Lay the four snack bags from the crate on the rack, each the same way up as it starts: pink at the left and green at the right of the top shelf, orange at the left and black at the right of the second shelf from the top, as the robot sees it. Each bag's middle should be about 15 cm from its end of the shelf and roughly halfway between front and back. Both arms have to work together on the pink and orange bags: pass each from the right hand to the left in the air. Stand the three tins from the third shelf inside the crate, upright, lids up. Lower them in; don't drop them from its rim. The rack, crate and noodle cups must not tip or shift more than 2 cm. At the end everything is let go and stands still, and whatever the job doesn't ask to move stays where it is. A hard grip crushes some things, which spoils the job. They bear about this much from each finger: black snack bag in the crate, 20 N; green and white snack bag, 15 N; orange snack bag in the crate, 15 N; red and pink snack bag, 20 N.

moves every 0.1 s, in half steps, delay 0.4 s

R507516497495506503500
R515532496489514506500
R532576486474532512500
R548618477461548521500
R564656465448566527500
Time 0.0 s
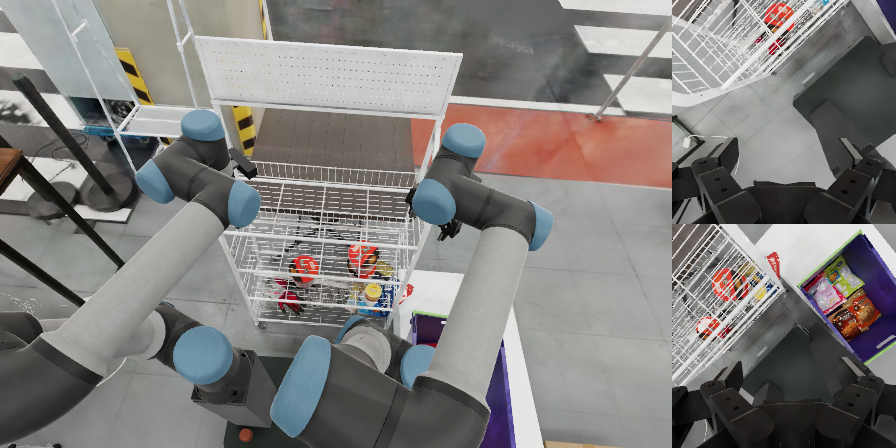C555 R559687376500600502568501427085 L433692385497600498570501429085

R573682456439576530500
R578696449437584531500
R579704443435588531500
R578706439437592529500
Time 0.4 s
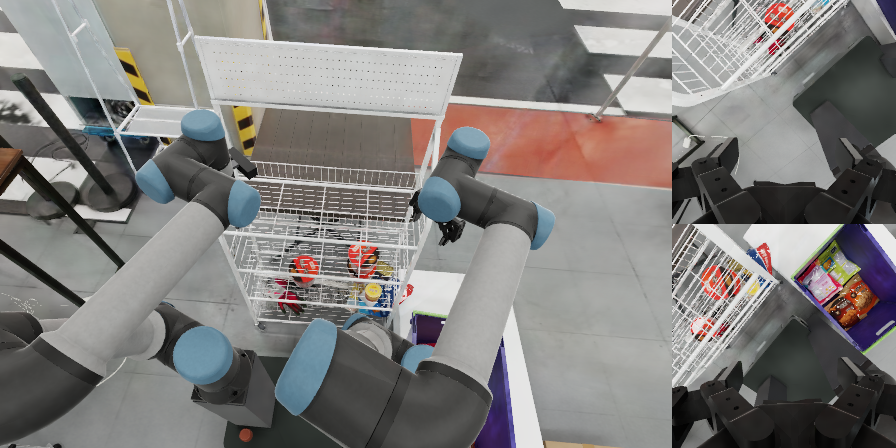C555 R562692375497600496563499422085 L433692385497600498570501429085

R578708437438592525500
R574708434440594524500
R573708432443594520500
R571708429445594518500
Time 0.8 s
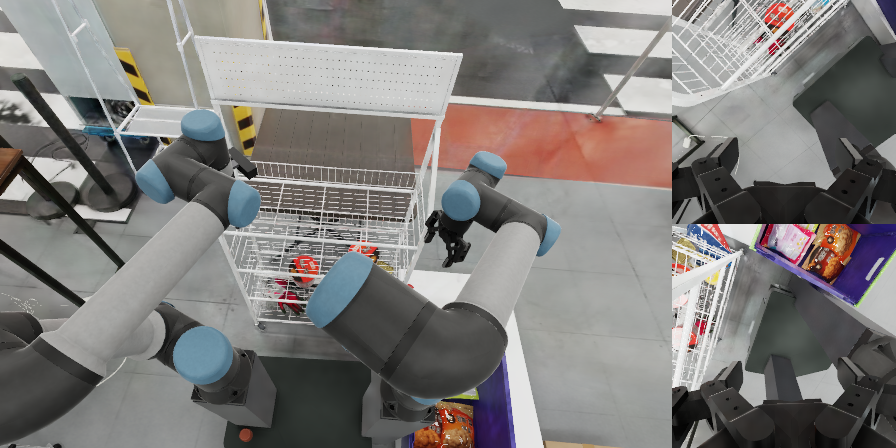C555 R572716370478594474532482407085 L433692385497600498570501429085

R569708429447594515500
R567708427452594513500
R565708427454592510500
R563708426456592508500
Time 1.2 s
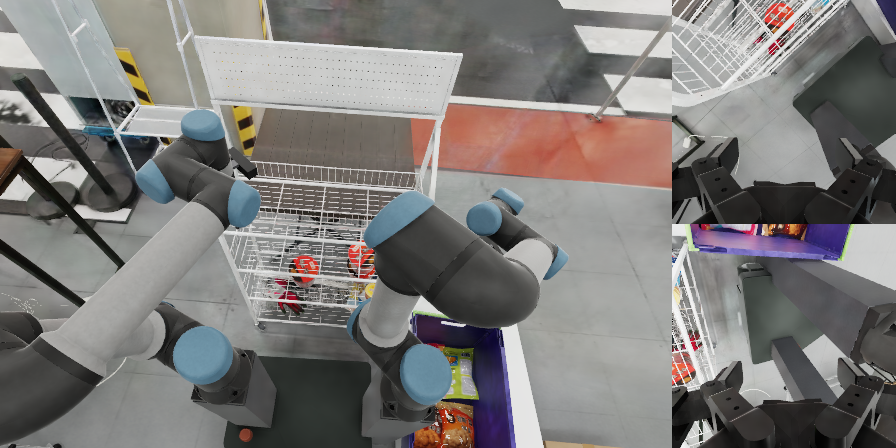C555 R581738364459584465502463407085 L433692385497600498570501429085

R561708426459592506500
R559708426461592502500
R557708425464590501500
R555708425466590499500
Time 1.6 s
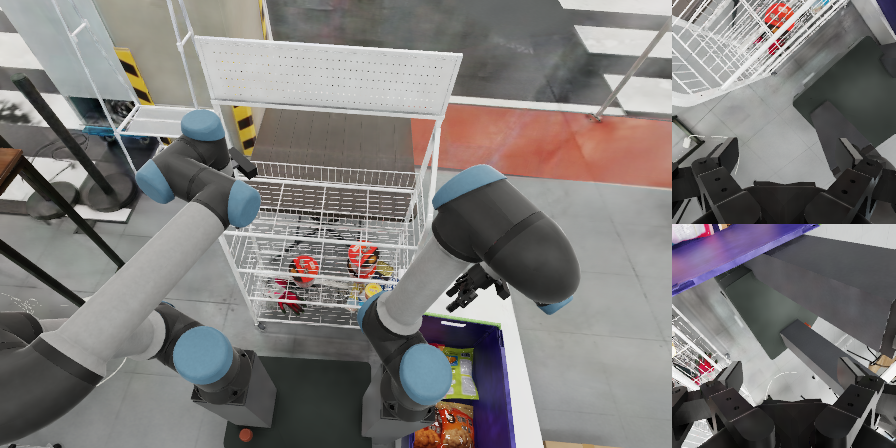C555 R592765355440574469467442425085 L433692385497600498570501429085

R555710427466590497500
R557710427468590495500
R557710427471590494500
R555710427473590490500
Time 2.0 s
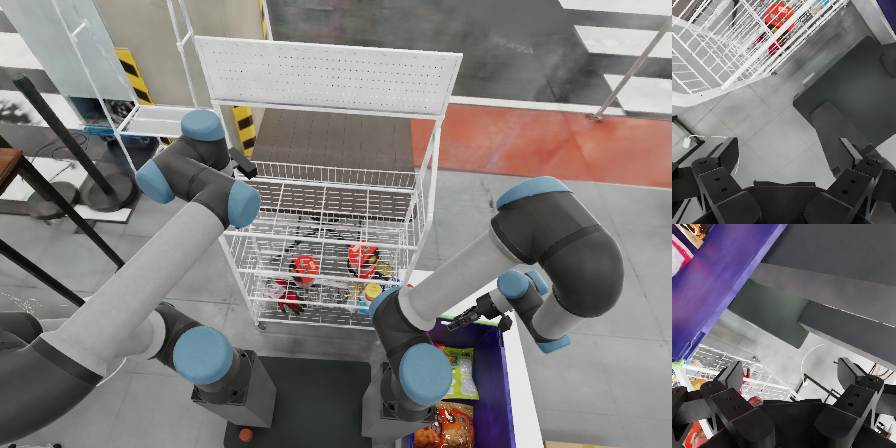C555 R600790347430569483444432453085 L433692385497600498570501429085

R555712427473590490500
R553712429475590488500
R553712429478592487500
R550712431478592485500
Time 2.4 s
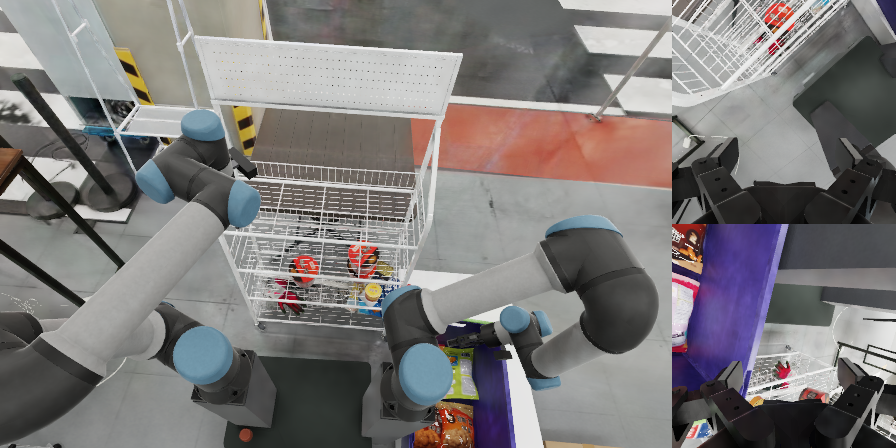C555 R608815338428570500431429486085 L433692385497600498570501429085

R550714431480592485500
R548714432482590483500
R546716436484590484500
R541716443486586482500
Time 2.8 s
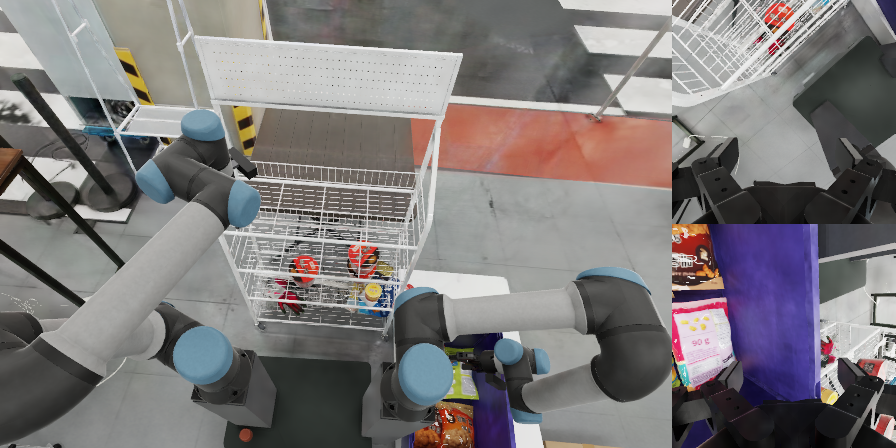C555 R616841330436575518428433520085 L433692385497600498570501429085

R536718449488584482500
R526700463492570485500
R517684478495558489500
R507644491497542492500
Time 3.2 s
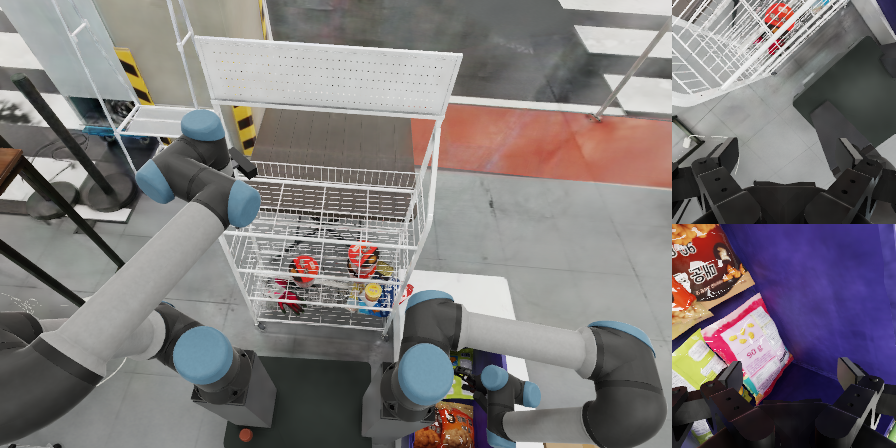C555 R623867321452581534437441551085 L433692385497600498570501429085

R500610498499528496500
R496570501500518498500
R493542503500510500500
R493522503
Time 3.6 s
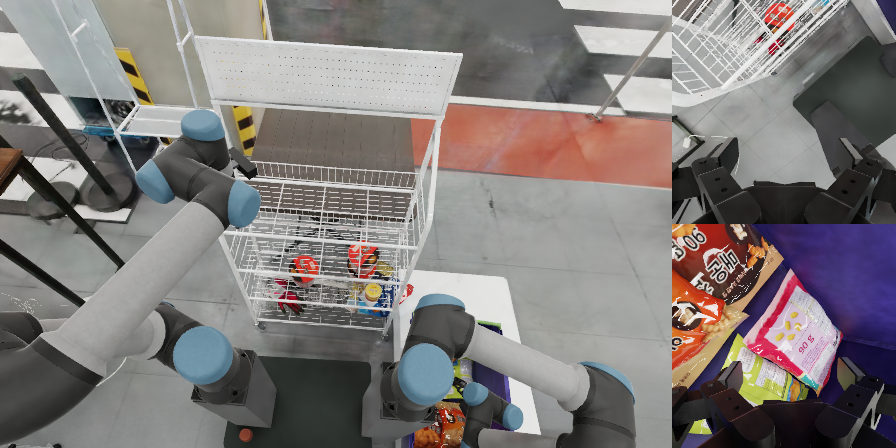C555 R627891316469585542451448570085 L433692385497600498570501429085

R493510503
R493504503
R495502503
R495502503
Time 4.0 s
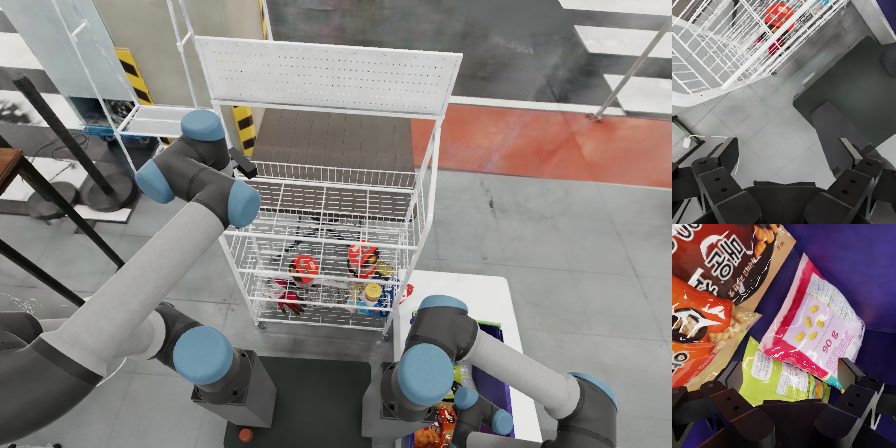C555 R628901316475586545457449574085 L433692385497600498570501429085

R496500501
hold
hold
hold
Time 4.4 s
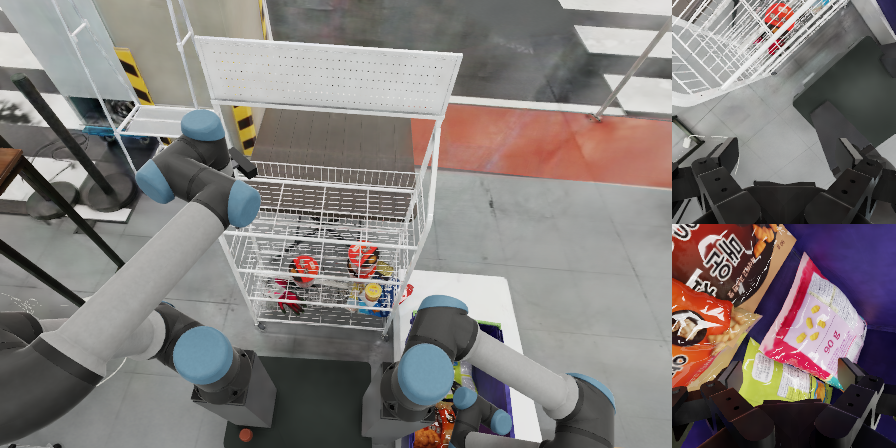C555 R627902316475586545458449575085 L433692385497600498570501429085

hold
R497516508
R494530513
R491556523
R487576531502500500500
R484584540506500501500
R481588548508500503500
R479580549508500503500
